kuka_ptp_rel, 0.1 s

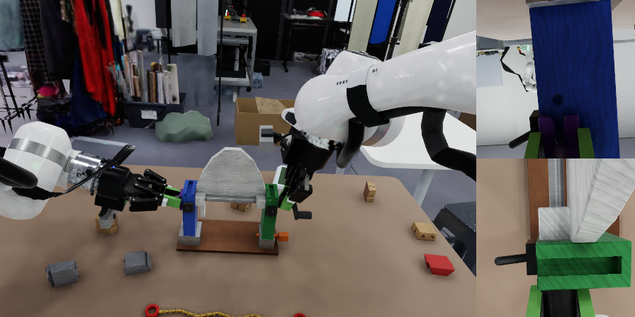R joints 30 -1 -5 -125 17 132 -73, 498 -123 146, 4 26 -96, 100 -1 4, 25. L joints -19 11 15 -129 -84 102 -40, 501 126 136, -1 -97 -25, 100 -1 -1, 27. Camera -115 16 593, 87 -3 -49, -1 -100 6

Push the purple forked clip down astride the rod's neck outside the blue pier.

R: GRIP(0.1)
L: GRIP(4.1)
